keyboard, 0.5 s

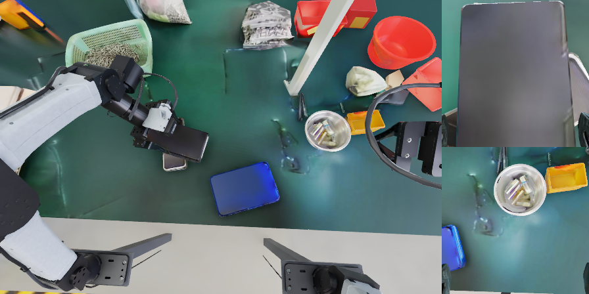R 302 311 113, -1 88 47, 100 1 0, 98. L -167 541 226, 53 83 -16, -31 2 -95, 98. Camera 619, -2 95 32, 100 2 0

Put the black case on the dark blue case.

L> f5
